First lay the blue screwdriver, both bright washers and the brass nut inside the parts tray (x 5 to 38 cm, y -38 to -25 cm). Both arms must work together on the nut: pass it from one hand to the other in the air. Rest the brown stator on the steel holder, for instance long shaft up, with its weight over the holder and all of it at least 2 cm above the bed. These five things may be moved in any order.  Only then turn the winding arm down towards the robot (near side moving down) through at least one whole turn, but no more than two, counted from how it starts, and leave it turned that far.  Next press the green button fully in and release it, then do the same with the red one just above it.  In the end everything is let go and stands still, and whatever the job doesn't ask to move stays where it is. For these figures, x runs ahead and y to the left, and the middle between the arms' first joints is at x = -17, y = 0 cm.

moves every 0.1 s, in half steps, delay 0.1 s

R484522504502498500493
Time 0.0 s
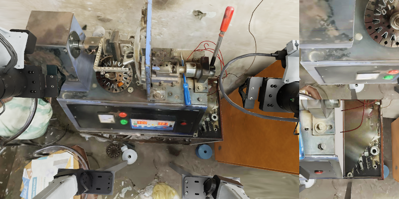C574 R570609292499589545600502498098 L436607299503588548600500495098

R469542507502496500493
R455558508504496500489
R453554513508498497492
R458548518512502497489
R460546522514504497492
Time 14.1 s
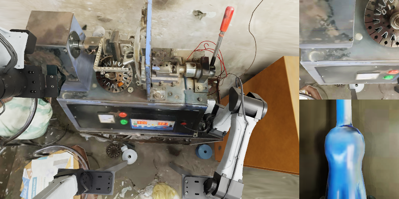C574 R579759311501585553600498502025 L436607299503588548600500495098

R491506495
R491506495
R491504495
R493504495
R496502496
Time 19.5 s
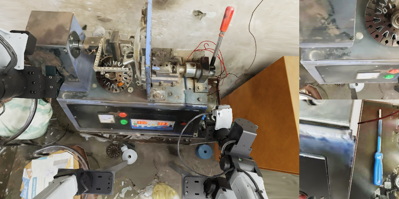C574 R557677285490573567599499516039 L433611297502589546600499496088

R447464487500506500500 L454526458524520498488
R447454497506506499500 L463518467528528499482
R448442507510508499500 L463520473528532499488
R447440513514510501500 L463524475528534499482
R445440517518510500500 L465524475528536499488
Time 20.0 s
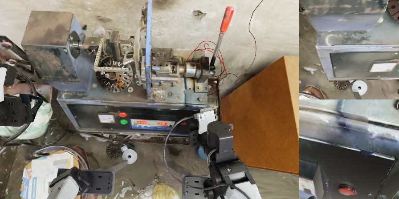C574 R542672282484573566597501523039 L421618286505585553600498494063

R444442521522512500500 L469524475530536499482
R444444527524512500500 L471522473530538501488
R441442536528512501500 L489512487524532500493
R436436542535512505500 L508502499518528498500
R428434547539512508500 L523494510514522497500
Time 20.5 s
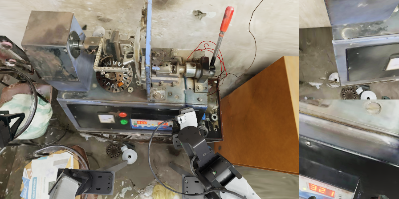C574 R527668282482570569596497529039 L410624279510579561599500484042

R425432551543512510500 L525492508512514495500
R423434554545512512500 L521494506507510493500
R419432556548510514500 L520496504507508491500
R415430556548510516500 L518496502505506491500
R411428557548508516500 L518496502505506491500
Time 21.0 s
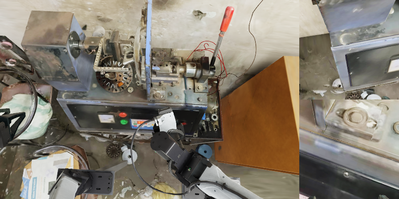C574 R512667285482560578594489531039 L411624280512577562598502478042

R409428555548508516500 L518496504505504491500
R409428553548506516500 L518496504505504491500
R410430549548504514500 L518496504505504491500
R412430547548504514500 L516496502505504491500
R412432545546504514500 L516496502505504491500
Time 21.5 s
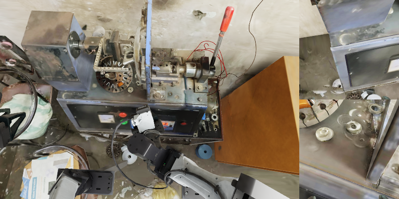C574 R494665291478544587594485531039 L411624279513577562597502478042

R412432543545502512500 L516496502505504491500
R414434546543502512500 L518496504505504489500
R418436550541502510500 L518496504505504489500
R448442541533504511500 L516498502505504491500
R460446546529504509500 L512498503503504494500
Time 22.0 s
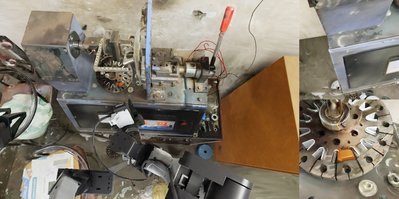C574 R476662298474526593593480532039 L412624280514577563597501477042

R473454549525504508500 L512498501503502494500
R471460555523504508500 L512498503503502494500
R484466544517504506500 L512498501503502494500
R490468539515504507500 L512500501503502494500
R491470537513502507500 L512500501503502494500
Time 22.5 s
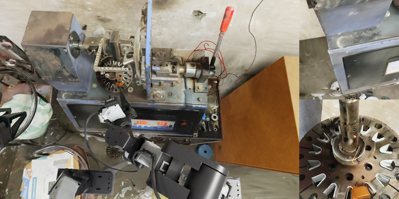C574 R470660305473516595593479530039 L412624280514576563597501477042

R490474539513502505500 L512498503501502494500
R495478537510502503500 L512496503503502494500
R495478533510502503500 L510496501503502494500
R495476531511502505500 L510496501504502496500
R495478531511502505500 L510496501503502494500
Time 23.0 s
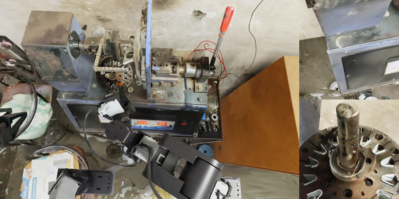C574 R469659309473513595593478529039 L412624280515576563597501477042

R495478531509502505500 L510496503504502496500
R496478524509502505500 L510496503504502496500
R498476520509502505500 L510496503504502496500
R501478514506502503500 L510496501504502496500
R501478514506502503500 L510496501504502496500
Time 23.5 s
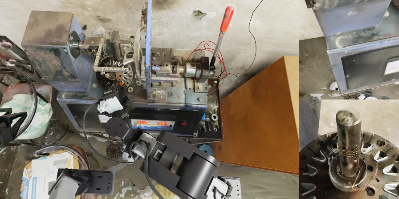C574 R468659312472512595593478530039 L412624280515576563597501476042

R503478514506504503500 L510498501
R503478514506504503500 L510498501
R503478514506504503500 L508498501
R503478514507504505500 L508498501
R503478514507504505500 L508498501
R503478514507504505500 L508498501
R503478514507504505500 L508498501
R501478514507502505500 L508498499
R501482512504502504500 L508498499
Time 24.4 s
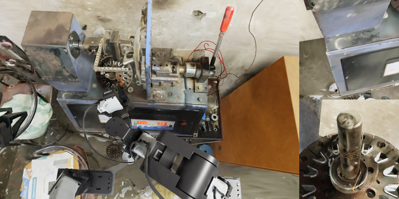C574 R468659312472511596593478529039 L413624280515576564597500476042

R501488508 L506500499
R500492504 L506500499
R500492504 L506500499
R500492504 L504500500
R500492504 L504498500
R500492504 L504498500
R500494504 L504498500
R500494504 L504498500
R502496502
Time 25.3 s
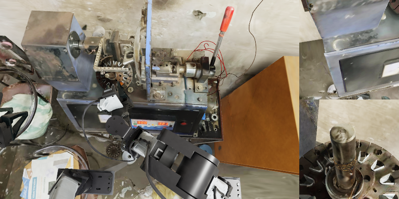C574 R468657313473509596594479528039 L413624280516575564597499476042

L504498498
hold
L504498500
R496500516 L504498500
R489502531 L504498500
R484504544
R482516542 L504498500
R486524525495498494500
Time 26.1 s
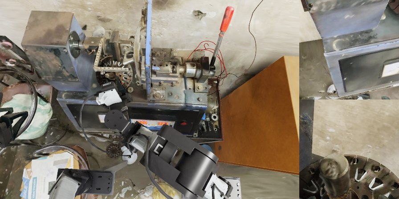C574 R466654319474506596595481526039 L413624280516575564597499476042

R488526517495498494500
R489524515495498494500
R490522517496498496500
R493520513496498496500
R495520513
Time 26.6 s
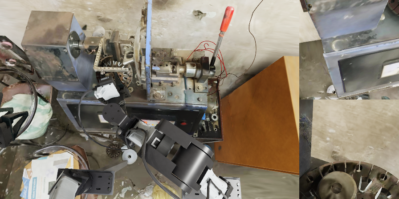C574 R465656324474507596595481526039 L413623280517575564597499476042

R493520513498498496500
R491520515
R492520517495498494500
R495518511495498494500
R496516504496498496500
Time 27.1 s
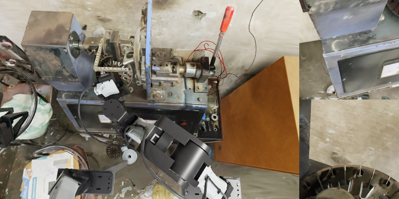C574 R464656326474507596594481527039 L414623280517575564597499476042

R496518500496498496461
R496518498498498496461
R498518498498500496482
R500518500498500496485
R500516500498500496485
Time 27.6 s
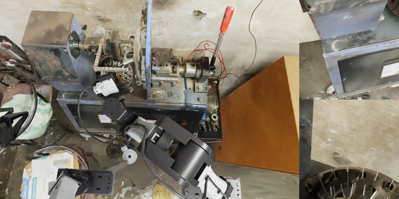C574 R463656327473507596594480528016 L414623280517575564597499476042

R500518500498500496485
R500516500
R500516500
R500518500
R500518500
R500518500
R500516500
R500518500
R500516500
R500516500
R500516500
R500516500
R500516500
R500516500
R498498500500500502490
R496480502505500506490
R496462504507500511490
R494444505511500515490
R494426505514502521490
R495408507518502524490
R495392507521502530490
R495374507525502534490
R495374507523502534490
R495374507523502534490
R497374506523502534490
R496376504526502536490
R496374504526502536490
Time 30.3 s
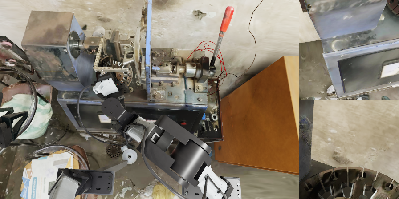C574 R463656327473507596594480528016 L414623280517575564597499476042

R496376504526502536490
R496376504526502536490
R496376504526502536490
R496374504526502536490
R496374504526502536490
R496376504523502534490
R496376504523502534490
R496376504524502536490
R496376504526500536490
R498378504526500536490
R498376504526500536490
R498376504526500536490
R496376502526500536490
R496376502526500536490
R498376504526500536490
R498376502526500536490
R498376502526500536490
R498376504526500536490
R498376504526500536490
R498378504526500536490
R496376502526500536490
R498376502526500536490
R498378504526500536490
R498376504526500536490
R498376502526500536490
R498378504526500536490
R498376504526500536490
R496376502526500536490
R498376504526500536490
R498376504526500536490
R496376502526500536490
R498376504526500536490
R498376504526500536490
R498376502526500536490
R498376504526500536490
R498376504526500536490
R498376502526500536490
R498376504526500536490
R498376504526500536490
R498378502526500536490
R498378502526500536490
R498376504526500536490
R498376502526500536490
R496376504526500536490
R498378504526500536490
R498378502526500536490
R496376502526500536490
R498376502526500536490
R498376504526500536490
R498376504526500536490
R498376504526500536490
R496378502526500536490
R498376504526500536490
R498378502526500536490
R498378502525500534490
R498378502525500534490
R498378502524500536490
R498378502526500536490
R498378502525500534490
R498378502525500534490
R496372504526502536490
R495364507526502536490
R495364507526502536490
R496366504526502536490
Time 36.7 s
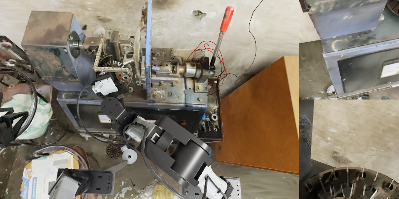C574 R463656327473508596594479528016 L414623280517575564597499476042

R498366504528500538490
R498366502528500538490
R498366502528500538490
R498366502528500538490
R498366502528500538490
R498366502528500538490
R498366502528500538490
R498368502528502538490
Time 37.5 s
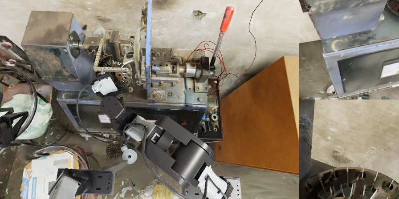C574 R462656327473509596593479528016 L414623280517575564597499476042

R500370502528502538490
R498372502528502540490
R500372502530502539490
R498372502530502541490
R498372502530502541490
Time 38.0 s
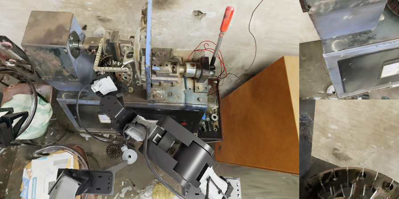C574 R463656327473510596593478529016 L414623280517575564597499476042

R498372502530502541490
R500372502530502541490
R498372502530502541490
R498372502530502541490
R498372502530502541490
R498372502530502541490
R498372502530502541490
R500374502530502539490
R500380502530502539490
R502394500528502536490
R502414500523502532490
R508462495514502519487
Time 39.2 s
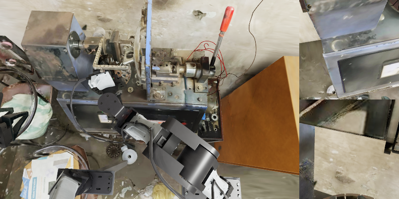C574 R461631329474489596596495526000 L414623280517575564597499476042

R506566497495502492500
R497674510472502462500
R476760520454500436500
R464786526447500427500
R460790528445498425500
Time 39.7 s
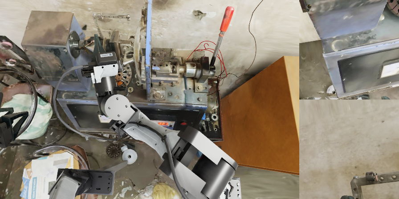C574 R467602325483462591595519526000 L414623280517575564597499476042

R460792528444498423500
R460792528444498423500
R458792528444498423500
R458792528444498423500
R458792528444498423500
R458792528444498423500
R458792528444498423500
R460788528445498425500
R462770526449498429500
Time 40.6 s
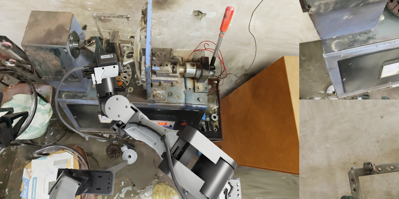C574 R466607325482465592596516525000 L414623280517575564597499476042

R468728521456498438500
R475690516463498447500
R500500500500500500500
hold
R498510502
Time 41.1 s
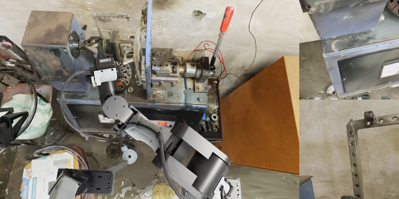C574 R467609325481466592596515525000 L414623280517575564597499476042

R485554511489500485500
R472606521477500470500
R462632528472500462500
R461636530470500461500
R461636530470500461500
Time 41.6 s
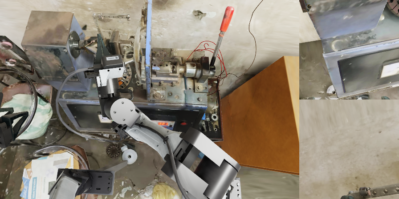C574 R470598323485457589594523527000 L414623280517575564597499476042

R461636530470500461514
R461636530470500461509
R461636530470500461506
R461636530470500461500
R461636530470500461500
R461636530470500461500
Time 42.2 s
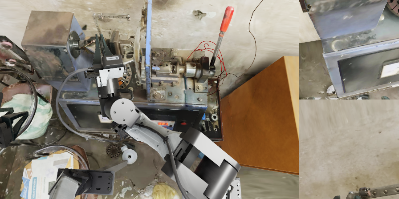C574 R470599323485457589594523526009 L414623280517575564597499476042

R462634502468500457500
R467618473468498459500
R477584444472498464507
R477544426479498472507
R486514419484498477513
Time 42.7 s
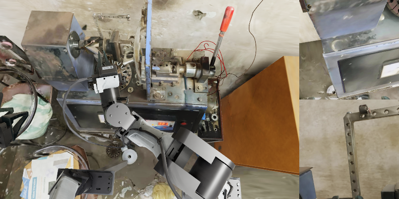C574 R466617320479474594597509524013 L414623280517575564597499476042

R494504420486500479509
R499512428486500479513
R496522438486502477509
R495524448486502479505
R497522468490502481500
